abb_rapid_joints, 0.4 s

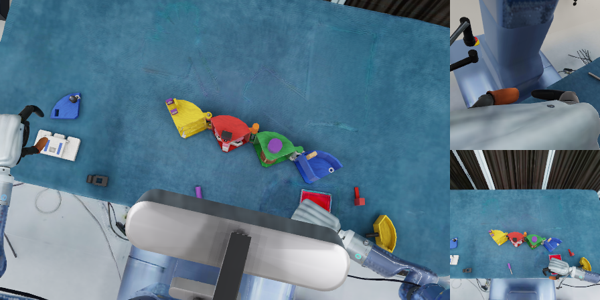R joints 34 -81 -4 -63 -136 73 50, 221 -154 89, -56 49 -68, 51 84 18, 17, tips 4 103 106, -8 120 133, -13 79 74, -29 85 66, -47 88 59. L joints -11 -58 4 -106 70 92 5, 332 440 226, 46 -38 -80, 89 23 40, 45, tips -1 97 120, 14 137 136, 23 76 92, 36 81 76, 55 87 71. Camera 216 -5 1103, 18 4 -98, 23 -97 0
T_ROB_R: MoveAbsJ [34.5,-80.7,-4.3,-62.7,-135.8,73.5,49.6], vmax, fine, tool0;
T_ROB_R: g_MoveTo 16.7;
T_ROB_R: Set_thumb [3.5,103.1,105.7];
T_ROB_R: Set_index [-8.0,119.7,132.6];
T_ROB_R: Set_middle [-12.9,78.7,73.8];
T_ROB_R: Set_ring [-28.9,84.6,65.7];
T_ROB_R: Set_little [-46.6,87.7,59.0];
T_ROB_L: MoveAbsJ [-11.1,-58.0,4.1,-105.7,69.7,91.6,4.7], vmax, fine, tool0;
T_ROB_L: g_MoveTo 44.9;
T_ROB_L: Set_thumb [-0.7,96.6,119.9];
T_ROB_L: Set_index [14.3,137.5,135.8];
T_ROB_L: Set_middle [22.9,76.0,91.6];
T_ROB_L: Set_ring [36.4,81.4,75.6];
T_ROB_L: Set_little [54.8,87.2,71.4];

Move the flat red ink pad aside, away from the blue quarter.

T_ROB_R: MoveAbsJ [30.9,-78.7,0.2,-62.5,-142.4,72.4,23.0], vmax, fine, tool0;
T_ROB_R: g_MoveTo 24.0;
T_ROB_R: Set_thumb [3.6,103.2,105.6];
T_ROB_R: Set_index [-7.9,118.8,132.2];
T_ROB_R: Set_little [-46.6,87.7,58.8];
T_ROB_L: g_MoveTo 52.3;
T_ROB_L: Set_index [14.3,137.2,135.8];
T_ROB_L: Set_middle [22.8,76.0,91.5];
